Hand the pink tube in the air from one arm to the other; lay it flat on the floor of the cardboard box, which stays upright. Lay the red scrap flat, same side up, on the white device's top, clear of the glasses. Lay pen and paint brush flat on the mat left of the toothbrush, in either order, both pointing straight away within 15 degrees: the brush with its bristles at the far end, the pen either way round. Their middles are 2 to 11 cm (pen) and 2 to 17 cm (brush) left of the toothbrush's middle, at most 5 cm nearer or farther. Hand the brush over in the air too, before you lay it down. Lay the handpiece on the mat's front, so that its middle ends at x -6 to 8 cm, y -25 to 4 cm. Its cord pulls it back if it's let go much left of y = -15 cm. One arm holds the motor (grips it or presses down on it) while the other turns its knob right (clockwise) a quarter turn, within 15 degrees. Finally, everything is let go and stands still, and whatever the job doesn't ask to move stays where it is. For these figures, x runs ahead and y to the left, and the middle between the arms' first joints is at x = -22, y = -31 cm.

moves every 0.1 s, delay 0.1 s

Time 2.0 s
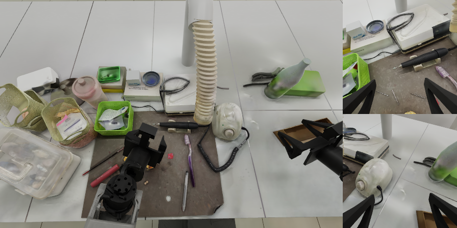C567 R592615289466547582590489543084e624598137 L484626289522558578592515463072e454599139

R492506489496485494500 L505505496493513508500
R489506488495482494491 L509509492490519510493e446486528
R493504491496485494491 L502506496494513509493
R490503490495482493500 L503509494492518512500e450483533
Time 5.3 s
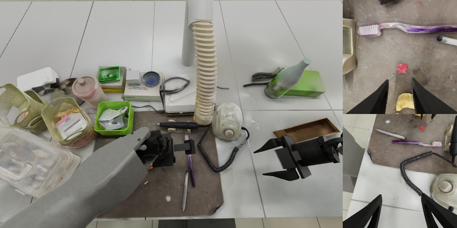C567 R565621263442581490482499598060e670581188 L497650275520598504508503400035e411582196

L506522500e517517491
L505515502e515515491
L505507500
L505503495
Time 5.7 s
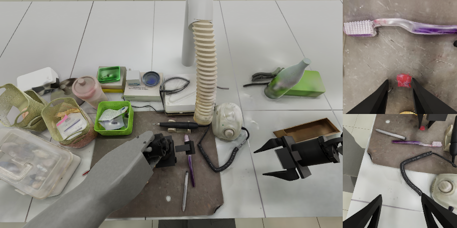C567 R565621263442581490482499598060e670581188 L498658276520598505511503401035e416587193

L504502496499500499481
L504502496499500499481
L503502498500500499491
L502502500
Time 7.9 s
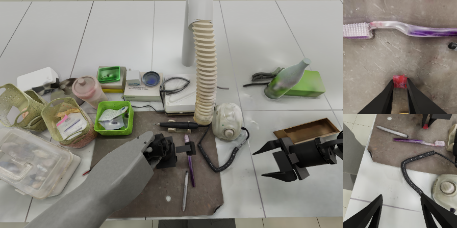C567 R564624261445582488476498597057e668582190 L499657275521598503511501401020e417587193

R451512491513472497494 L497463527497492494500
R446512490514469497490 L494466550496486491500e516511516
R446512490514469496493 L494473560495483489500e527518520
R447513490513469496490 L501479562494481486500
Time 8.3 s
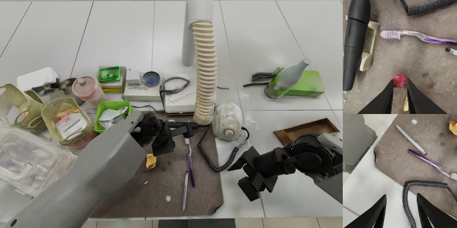C567 R546632254457588481439487578045e658590202 L497644287529596502524495403019e418588198

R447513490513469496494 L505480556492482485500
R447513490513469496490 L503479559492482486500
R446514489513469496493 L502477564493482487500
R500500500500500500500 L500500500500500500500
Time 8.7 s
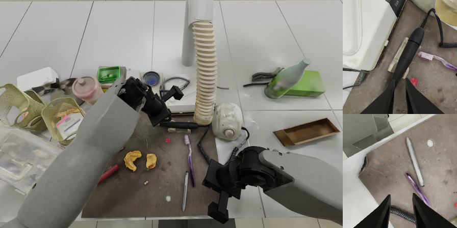C567 R527640248473594482411482541032e643596214 L497637310546589501545478414017e429594208

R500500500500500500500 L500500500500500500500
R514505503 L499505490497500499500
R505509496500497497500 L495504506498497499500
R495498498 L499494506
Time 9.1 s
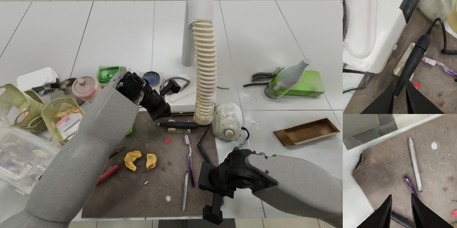C567 R526642248476596483408484537030e639597216 L497638312547588501548475416017e432594211

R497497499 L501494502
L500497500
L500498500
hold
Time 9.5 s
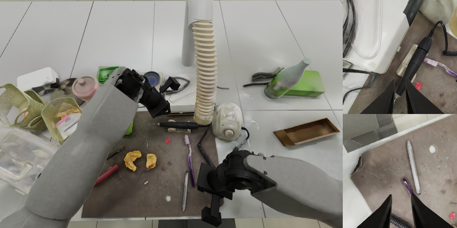C567 R525642247475595482408483536030e638597216 L496636313547588502548476416017e431594211

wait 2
L499502491503507503500
L498506482505514506500
L495511471507522511509
L491514467508525513509
L491512465509527513512
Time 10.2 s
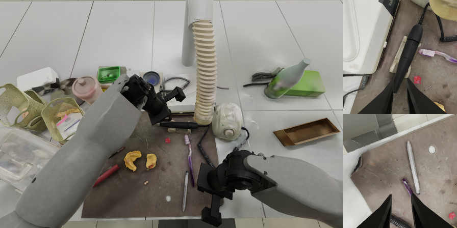C567 R525642247475595482408483536030e638597216 L497639305539592499529486405022e426591210

L491510466510527513507e477486488
L491509472509523511508e482489489
L495509474506519509504
L498506485502510505500
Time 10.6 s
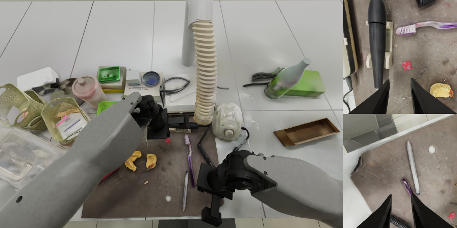C567 R525642247475595482408483536030e638597216 L494643293523597500496500400033e418586206

L497501496501503502500
L498498503
L499499503
hold
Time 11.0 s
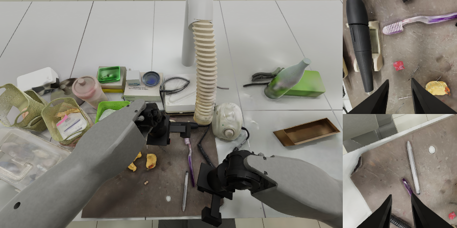C567 R525642247475595482408483536030e638597216 L494644290521598499490501400034e416584205

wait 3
L501507501501493500500
L502515501501486500500
L504525498499479499500
L508531494498476499500
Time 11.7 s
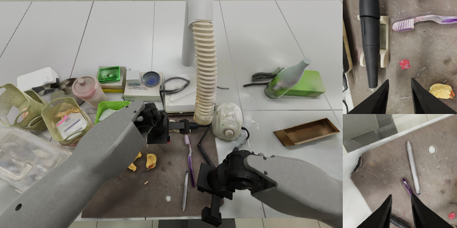C567 R525642247475595482408483536030e638597216 L493646292520598505503504400034e418586203

L509530493498483499500
L509525493498492499500e524521483
L505518497499497499500e520516488
L503513501
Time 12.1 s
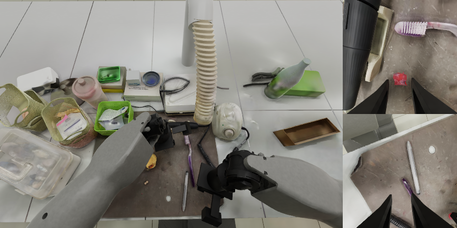C567 R525642247475595482408483536030e638597216 L496656291519598507523503403034e425593197

L505509497
L501504499
L500503499499500500482
L499503499499500500482
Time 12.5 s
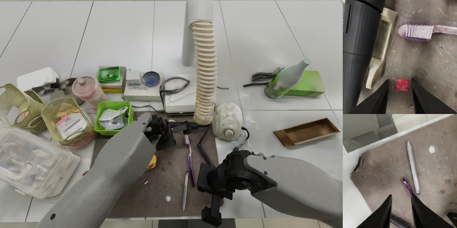C567 R525642247475595482408483536030e638597216 L497658291521598507523502403030e428596196

L498503499500500501491
L497503500
L498502500
L499502500
L499502500500499501506
L499502500
L499502500
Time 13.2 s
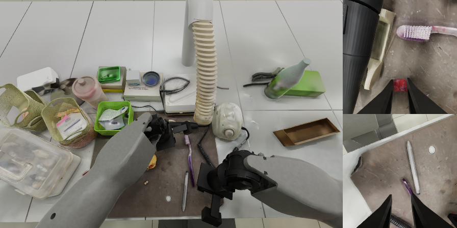C567 R525642247475595482408483536030e638597216 L497658291521598507523502403021e428596196

L498502500
L498502500
L498502500
L498501500
L498502500
L498502500
L498501500
L498502500
L499501500
L499501500
R490502498503494499500 L498490500
R479504496505488499500 L498479500
R471503494506486499500 L495466504499497496500
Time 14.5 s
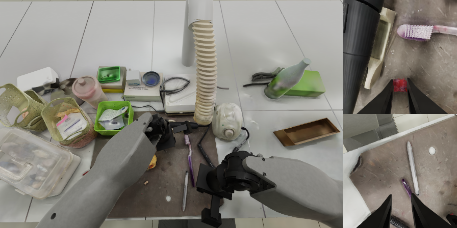C567 R523642246477596483406483531030e637598217 L497658291519598507524502403021e428595196

R469502497506486499500e475499526 L492458508497495492500e497498499
R482501500504492499500e487495524 L485457523494488486500e508505501
R494499506502497500500 L485463531492483481500
R502498509 L504473537491484480500
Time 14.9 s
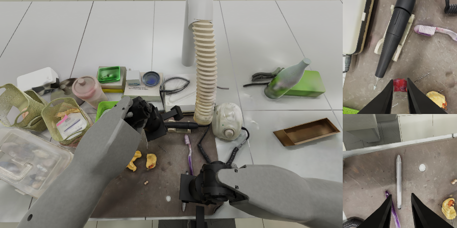C567 R513643243480597485403482515030e629598224 L490642298530595506536494407021e428595198

R504501503 L517478543492487484500
R502501500e503494509 L532479549494490486500
Re503493511 L536479552496491488500
R501500503 L544489545498495492500
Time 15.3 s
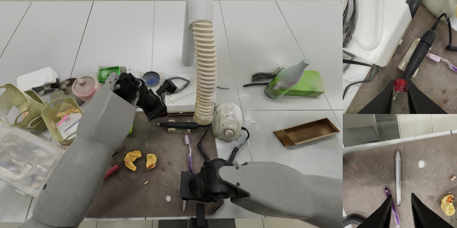C567 R514643244480597485403482515030e630597226 L495637315547588503550477417021e439598209

R501500504 L550499536499498495500
L548506523500500497500
R500501498e503494510 L541508515499501497500
Re503492512 L525507508e529506507
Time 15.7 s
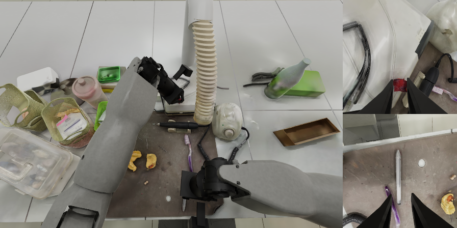C567 R514643244480597485403482515030e630596228 L512638327551586504552473419021e453601221

R501500502 L513506505e523506501
R500499503 L508499502
L507498498
R500501498 L504497498
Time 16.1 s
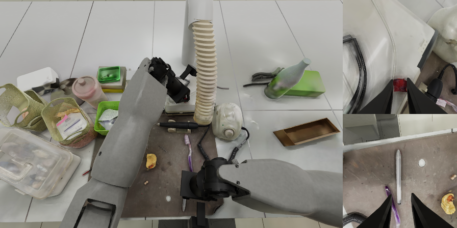C567 R514642245480597485403482515030e631594230 L516641330551586505552473419021e461602223

L503497498
L502497498
L501498499
hold
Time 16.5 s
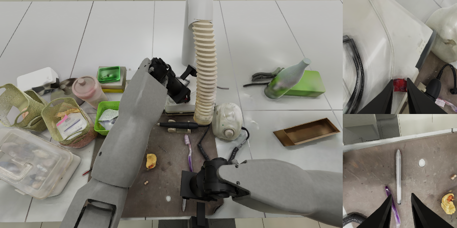C567 R514643245480597486403482515030e631594230 L516641329552586504552472419021e461602223

hold
R499512499500501500500 L500499500500500500514
R497525498 L500500500500500500511
R497533497 L500500500500500500507
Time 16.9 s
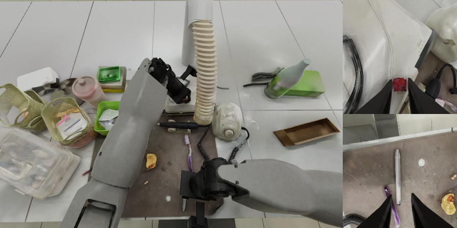C567 R514645246479597486403481516030e631594230 L516641329552585503551472419028e461602223

R497534493499501499500
R494525493 L490490498e499502496
R494518494 L480482495e490500494
R496508497 L463480488
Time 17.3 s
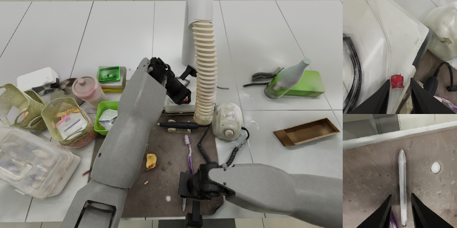C567 R513657244480597486403483518030e629596227 L515639328552585502551471419032e459602221

R497502498 L451483479
R498502499500499501470 L443492471501499504500
R498502498500499501470 L443500466501499507500
R499501498500500500484 L450504460501500508500
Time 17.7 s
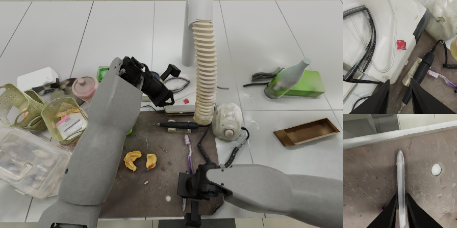C567 R512658244480597486403482517012e629597227 L496632321551586505552474419032e447601213

R499500498500500500493 L452504459501500508500
R500500498500500500493 L453505459501500508500e459487458
R501500499500500499493 L451506460501500509500e460484458
R501488500 L448507460501500510500
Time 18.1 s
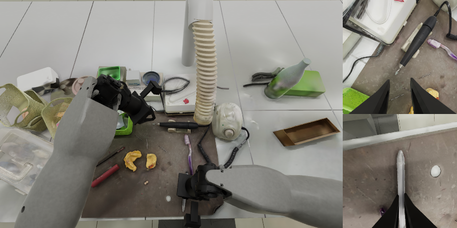C567 R512658244480597486403482517008e628597227 L479633305543590506554480418032e433598197

R500476500 L448508462501499510500
R497474515500497498493 L453512460500500509495
R493477531501495496493 L454514459501500509495
R489491554502493493493 L455516459501500508500
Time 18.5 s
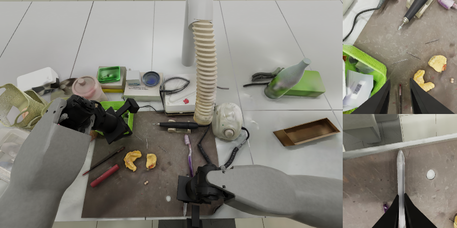C567 R512653243484597483402486514008e627596230 L459635292531595508557489419028e421592181

R485501563502491491493 L453516458501500508500
R485510557501491491493 L451519456500500509500
R486510547501493493493e466482537 L449519455500500509500e497487451
R491511526500496497493e481485526 L455517460500500508500e502490456
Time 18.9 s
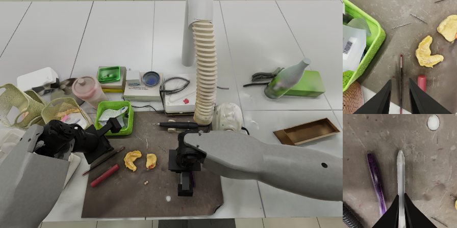C567 R509655265498599483400498503008e614592242 L442640278522597510558496419026e417587166

R496511512 L462515465501499507500e504492463
R500505506 L484512478500500503500
R501502502 L500506491
L502499501
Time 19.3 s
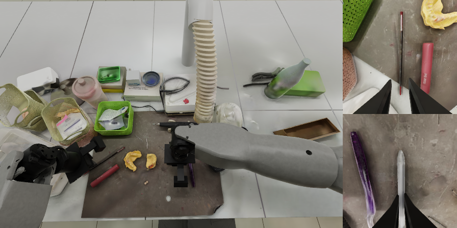C567 R506658269499599483400499500008e610589248 L430646267514598511558500419026e418583154

L499497503
L499498503
L500499502
hold
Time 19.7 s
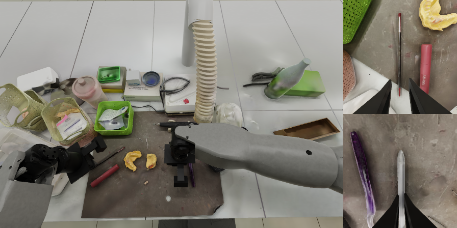C567 R506658269499599483400499500008e610589248 L430645268514598511558501419026e418584154

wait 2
R500500501500500499515 L500514501
R500500501500500499515 L500529503
R501500501500500500512 L502534503
Re503493507 L503532501
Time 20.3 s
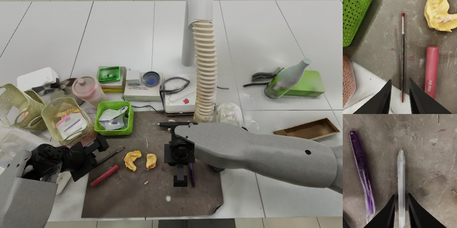C567 R506658269499599483400499500020e610589248 L430651269514598512557502418026e419585155

R500487500e504489512 L501521502
R501476500 L499514503
R505464501507505506505 L499507502
R506458499513509512500 L498504502
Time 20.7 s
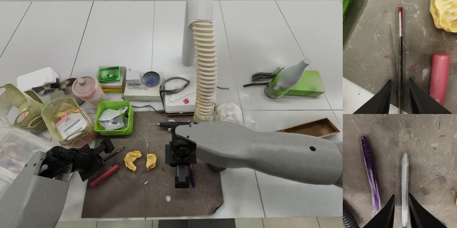C567 R507654268499599484400499501022e613587250 L432658269515598511558500418026e423588156

R516460496516512516507 L498504500500499501474e507505500
R522466494517514517505e559494479 L498504500500499501474e508505499
R522468491518515519508e559496471 L499504500500499501487
R523466490519515519506 L500504499
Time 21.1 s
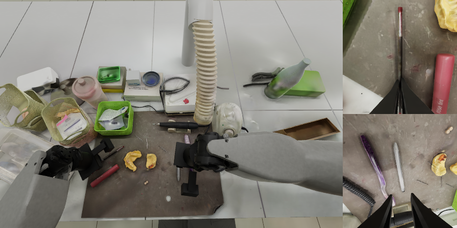C567 R511637269476597510404475515030e630585245 L431658270514598512558501418004e424590156

R520464488519514519508 L500504498
R520465488518514518506 L500503498
R517472490514512515506 L499503499
R514478491511509513500 L500503499
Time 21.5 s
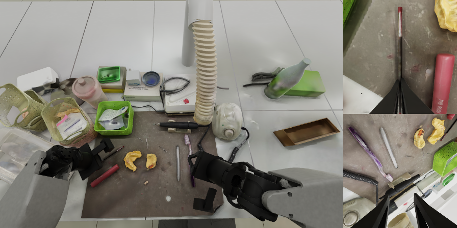C567 R518623267458581541418447522039e648584232 L431658270514598512558501419004e424590156

R507489493505504507500 L500503499
R503497496 L499503499
R499499498 L500503499
R498498500 L500503499
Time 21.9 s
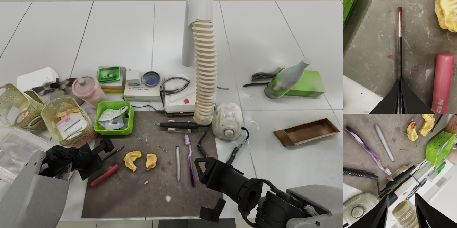C567 R521620264455574549424439523040e654583226 L431658270514598512558501419004e424590156

R498498500 L500503499
R498497500 L499503499
R498498500 L500503499
L500503499
L499503500
L499503500
L500503499
L500503498
L500503499
L500491499
L500478499
L513470497499499497497
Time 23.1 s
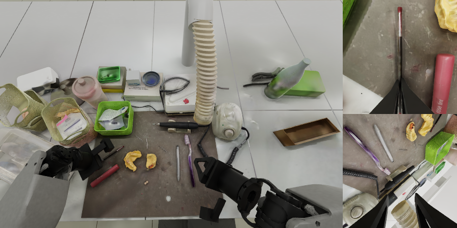C567 R521619264454574549425438523040e654583226 L431657270514598511558501419004e424589156

L525465498499498494497
L545474495499497489497
L558482493498497486497e526516494
L566488490497496484497e534521493
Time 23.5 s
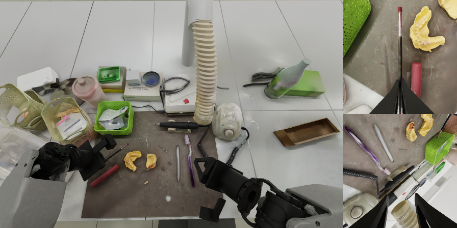C567 R521619264454574549425438523040e654583226 L442646268523597511560494421004e425589155

L567488492498495484497
L565485494499495484497
L563485494498496484497
L562485494498496484497
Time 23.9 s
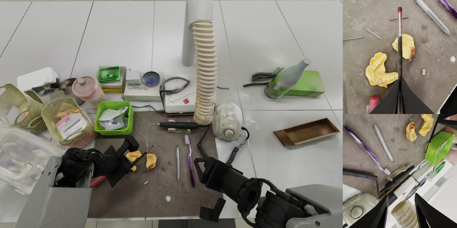C567 R521619264454574549425438523040e654583226 L468643264543590509562478425004e438596151

L564485494498495484497
L564484493498495484497
L564484493498495484497
L554486494498496487497
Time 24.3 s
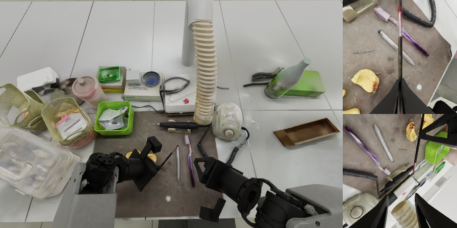C567 R521619264454574549425438523040e654583226 L493638261560579509560462430004e452602149

L545488496499497489497
L524493498500498494497
L506496500
L497498500
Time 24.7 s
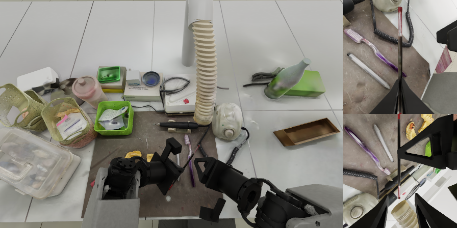C567 R521619264454574549425438523040e654583226 L509634260570571510557453432004e464605147

L497498500
L498498500
hold
hold
